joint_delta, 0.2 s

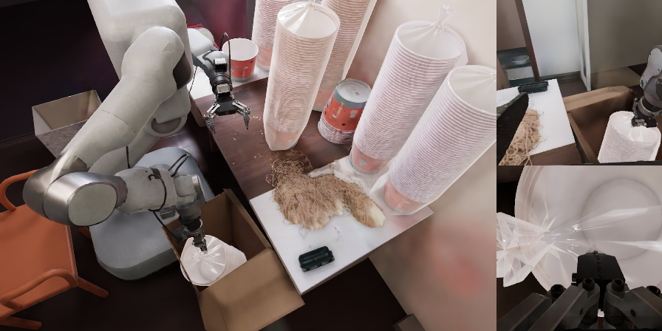R joints 39 -50 -146 119 -122 24 -47, -62 -456 -92, 5 -39 -92, 21 90 -37, 0. L joints 33 -59 47 -117 -31 8 28, 144 -242 221, -25 -96 -16, -97 25 0, 100. Camera -90 -791 919, 27 49 -83, 89 -45 2

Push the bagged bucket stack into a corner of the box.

R501500497500497501499500
